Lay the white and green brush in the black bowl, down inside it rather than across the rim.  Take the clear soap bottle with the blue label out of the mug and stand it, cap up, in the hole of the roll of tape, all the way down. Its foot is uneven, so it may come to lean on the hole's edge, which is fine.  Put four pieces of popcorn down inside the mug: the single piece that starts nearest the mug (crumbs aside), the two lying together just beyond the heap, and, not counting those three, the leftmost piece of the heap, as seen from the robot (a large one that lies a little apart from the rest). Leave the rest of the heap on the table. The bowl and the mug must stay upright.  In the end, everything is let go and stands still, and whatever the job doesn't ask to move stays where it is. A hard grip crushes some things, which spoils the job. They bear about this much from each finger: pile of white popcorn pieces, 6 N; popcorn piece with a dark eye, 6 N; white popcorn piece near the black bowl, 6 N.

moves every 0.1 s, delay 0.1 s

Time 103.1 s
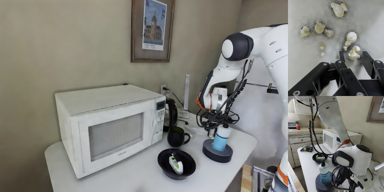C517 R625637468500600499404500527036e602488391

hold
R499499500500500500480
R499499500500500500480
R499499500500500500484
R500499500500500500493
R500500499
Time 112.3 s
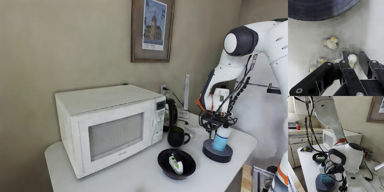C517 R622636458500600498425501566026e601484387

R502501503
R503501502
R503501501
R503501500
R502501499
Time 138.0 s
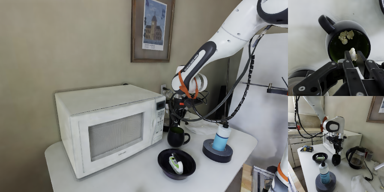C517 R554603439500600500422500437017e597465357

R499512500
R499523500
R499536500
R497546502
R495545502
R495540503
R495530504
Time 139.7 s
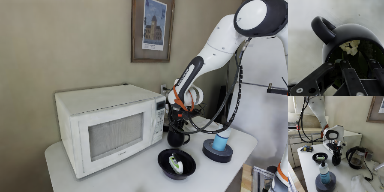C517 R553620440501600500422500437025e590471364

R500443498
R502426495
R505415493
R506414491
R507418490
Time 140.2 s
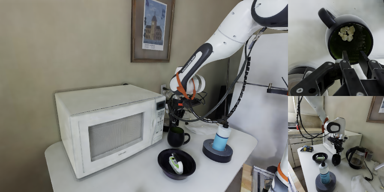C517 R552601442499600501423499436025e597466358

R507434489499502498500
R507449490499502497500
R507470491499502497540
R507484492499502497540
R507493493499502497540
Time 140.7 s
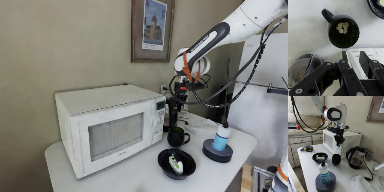C517 R552580441497600501423499436037e607461348

R507496493499502497540
R507497493499502497540
R507497493499502497534
R505496494499501497526
R503496496500501498517
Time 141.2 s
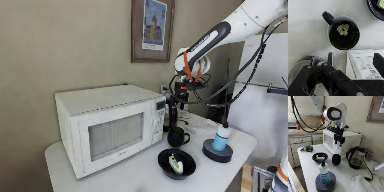C517 R553580440500600500422500437080e607461348

R502496497500500499508
R501497499
hold
hold
hold
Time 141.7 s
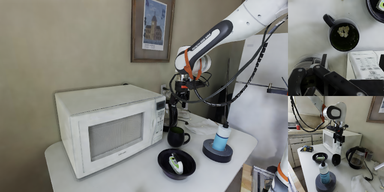C517 R553579439501600500422501438088e608460347

hold
hold
hold
hold
hold
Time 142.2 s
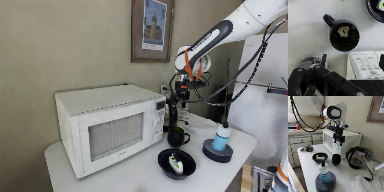C517 R553579439501600500422501438088e608460347

hold
hold
hold
hold
hold
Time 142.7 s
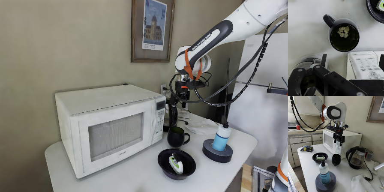C517 R553579439501600500422501438088e608460347

hold
hold
hold
hold
hold
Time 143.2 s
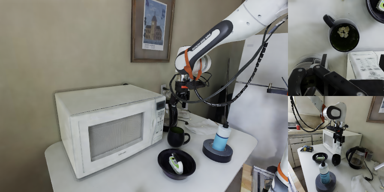C517 R553579439501600500422501438088e608460347

done
